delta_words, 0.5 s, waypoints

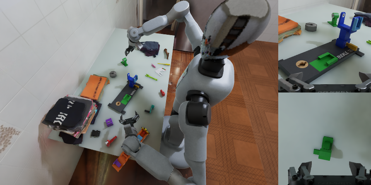R -97 805 1008, -24 89 38, -68 13 -73, 69. L -81 895 433, -14 41 90, 96 -16 22, 102. Camera 1041, 0 82 57, 100 0 0

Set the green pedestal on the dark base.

R left 41 down 73 away 75 tipnear 1 cw 6 tipleft 6 open 1 L right 0 tipaway 0
